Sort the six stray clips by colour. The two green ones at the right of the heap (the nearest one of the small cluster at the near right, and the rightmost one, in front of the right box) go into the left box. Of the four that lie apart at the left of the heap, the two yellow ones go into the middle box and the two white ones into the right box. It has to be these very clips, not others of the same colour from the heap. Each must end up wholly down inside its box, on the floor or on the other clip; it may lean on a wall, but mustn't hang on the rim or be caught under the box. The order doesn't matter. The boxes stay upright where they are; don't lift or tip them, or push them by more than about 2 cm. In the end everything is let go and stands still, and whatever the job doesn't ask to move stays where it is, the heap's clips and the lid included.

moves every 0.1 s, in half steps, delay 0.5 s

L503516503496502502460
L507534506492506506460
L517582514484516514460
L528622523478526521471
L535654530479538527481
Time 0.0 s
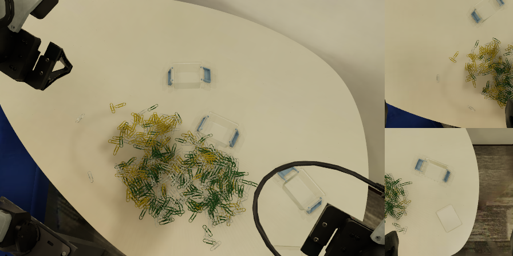C568 R551624259523590536587497450098 L439626333523588542584504445098

L537662538484546529495
L538662542493552527500
L541660547498556525500
L542660549497556523500
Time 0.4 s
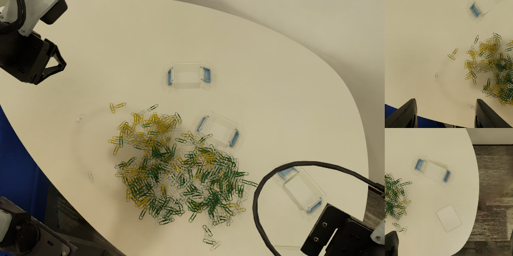C568 R551624259523590536587497450098 L441637333521592533580503440035

L542660551496554521500
L538642546495544518500
L533622540493536514500
L524582529495524509500
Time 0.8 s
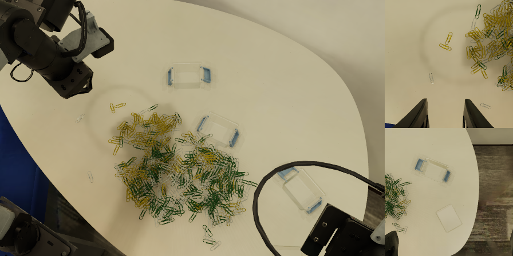C568 R551624259523590536587497450098 L446665336512598517563506422030

L519552522496516506500
L512518517499510503500
L509502511
L503498503
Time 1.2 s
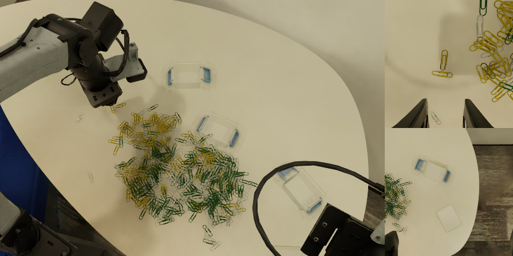C568 R551624259523590536587497450098 L452690343504600509542506410030

hold
hold
hold
L498500496
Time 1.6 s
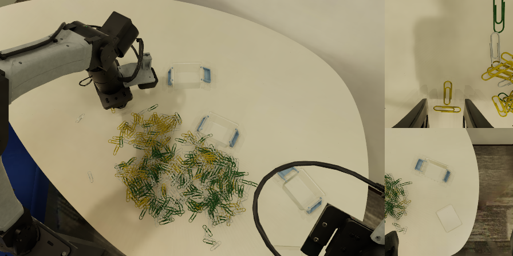C568 R551624259523590536587497450098 L454697346503600508537507407030

L497502493
L496502491
L497502493
L494508492
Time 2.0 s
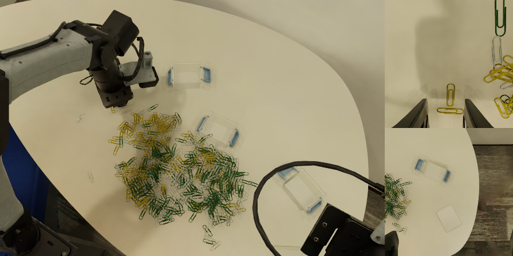C568 R551624259523590536587497450098 L454697346503600509536507407030

L490514493496498502500
L490520491495498502500
L489528490493500503500
L491530489493500503500
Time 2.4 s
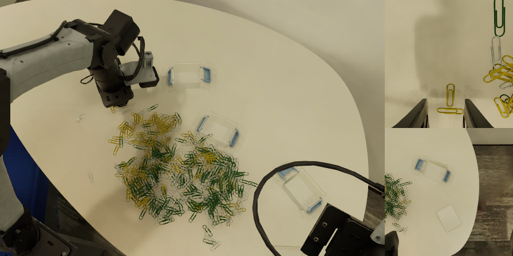C568 R551624259523590536587497450098 L454697346502600507535506407030

L491530491493500503500
L494528492495498502500
L495524494495498502500
L496520495
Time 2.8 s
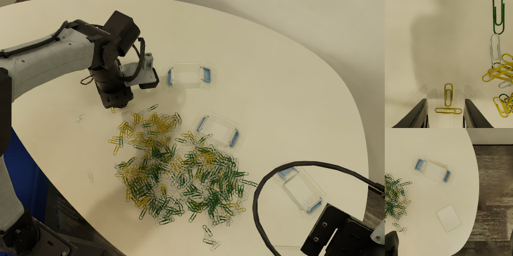C568 R551624259523590536587497450098 L454698345501600506535505406030

L497518499
L495518494496498502495
L491524489495498502495
L492524486495498502495
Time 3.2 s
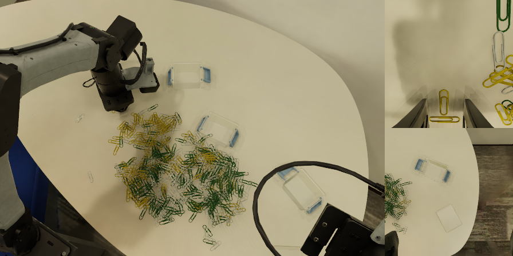C568 R551624259523590536587497450098 L453702344499600502534502406030

L492524486495498502495
L492524486495498502495
L492524486495498502495
L492524486495498502495
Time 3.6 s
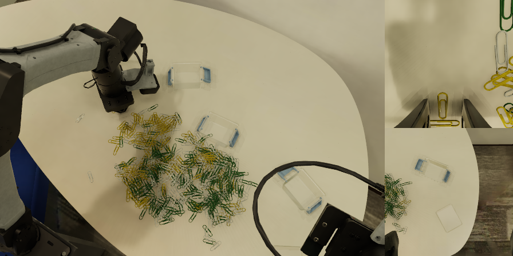C568 R551624259523590536587497450098 L453702344499600502534502406026

L492524486495498502495
L492524486495498502495
L492524486495498502495
L492522486495500502495
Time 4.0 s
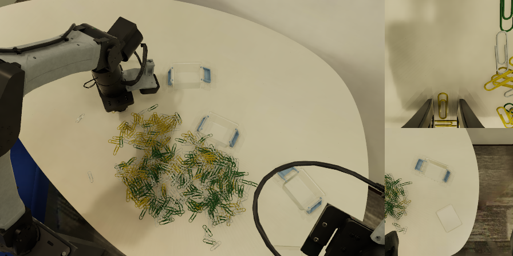C568 R551624259523590536587497450098 L453702344499600502534502406020

L490522487495500502495
L490522487495500502495
L490522487495498502500
L490522487493498503500
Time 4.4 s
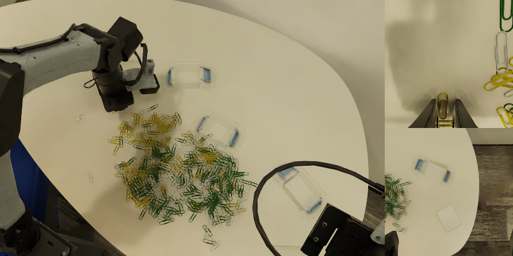C568 R551624259523590536587497450098 L453702344499600502534502406013

L490522487493498503500
L490522487493498503500
L499500494500500500500
L507478501507502497500
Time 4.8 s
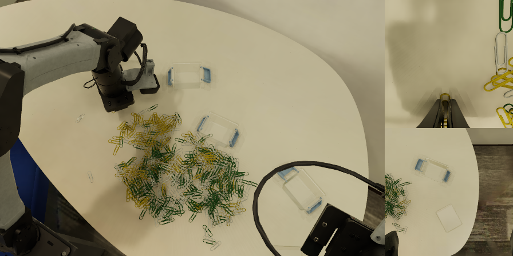C568 R551624259523590536587497450098 L453702344499600502534502406007

L517436499516508491500
L525396498525512487500
L556356493531526482500
L582328492537538479500
L615360477525554487500
L637396468515564493500
L650442457503568503500
L648478449496570511500
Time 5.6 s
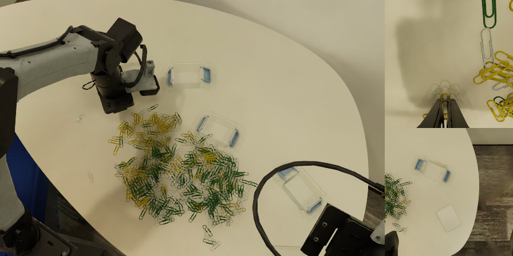C568 R551624259523590536587497450098 L455696343503600507530506405007

L643494447494564511500
L637492448497560508500
L618480456501550502500
L602476463504540498500
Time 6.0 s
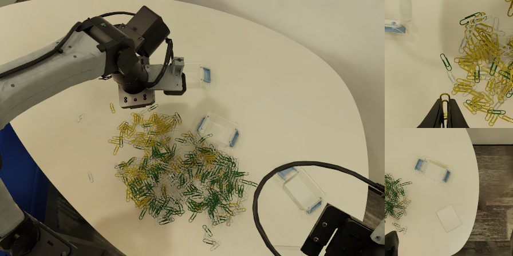C568 R551624259523590536587497450098 L482681337512598514494514401007

L567472474503528497500
L544472485503518497500
L517470495503508497500
L509468500502504495500
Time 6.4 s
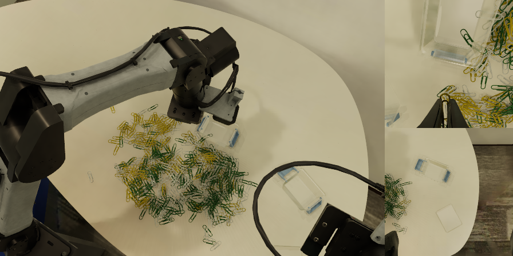C568 R551624259523590536587497450098 L503685330509599508465511407007

L505466502502502495500
L507466501504502494500
L507466501504502494500
L510466502504502494500
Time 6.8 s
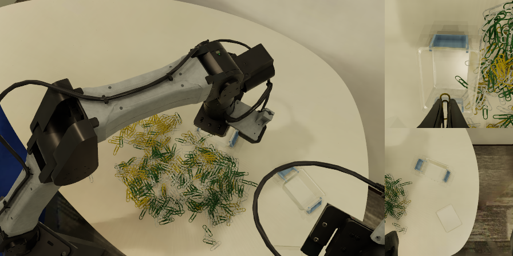C568 R551624259523590536587497450098 L512686326509599507454511412007

L508468503504500494500
L506474504502500495500
L500484500
L500486500
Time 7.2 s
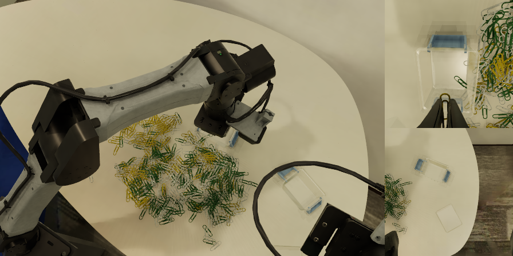C568 R551624259523590536587497450098 L512685326509599507454510412007

L502488499
L503488501
L502490499
L502490499
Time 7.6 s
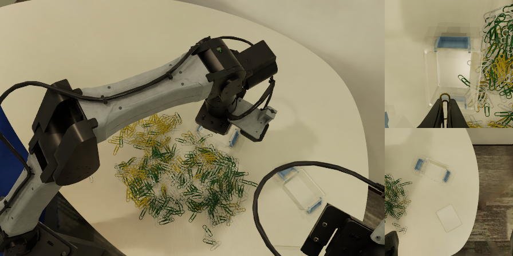C568 R551624259523590536587497450098 L513683326510599507453511412007

L502490499
L503492501
L502496499
hold
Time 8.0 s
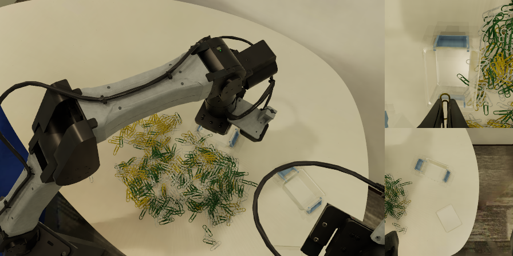C568 R551624259523590536587497450098 L512683326510599507453511412007

hold
hold
L500514500498500501500
L499528498497498503500
L498552496495496509500
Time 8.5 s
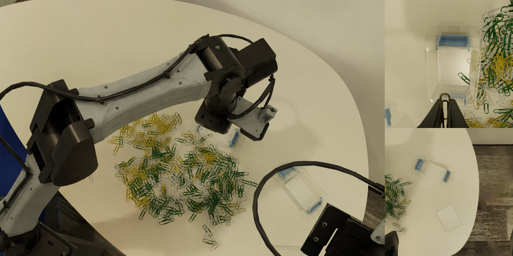C568 R551624259523590536587497450098 L513682326511599508454512412007

L498578496491494515500
L494598496488494518500
L495614498487494521500
L495602498490496517500
L499582498492496512500
L503556501495496509508
L501546502496496506508
L500540500496496506506
L495540498496496506500
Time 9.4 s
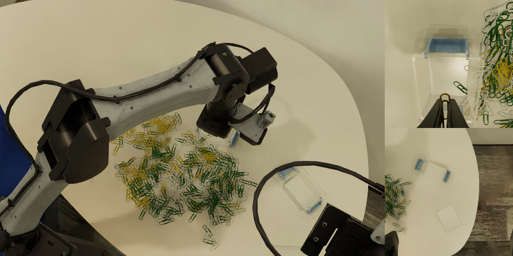C568 R551624259523590536587497450098 L512692325504600504454505411007

L496540495497498508500
L496540495495498509500
L495522498498498505500
L496492502500498500500
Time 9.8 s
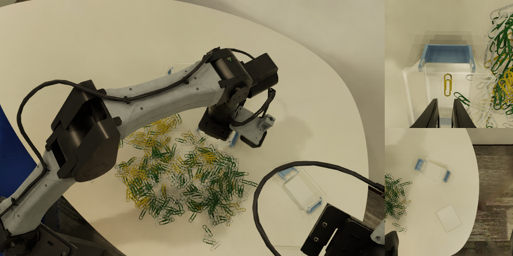C568 R551624259523590536587497450098 L512694326504600503454505411014

L501430502507496486500
L505384502514494476500
L485362496513478475515
L467360490512462473515
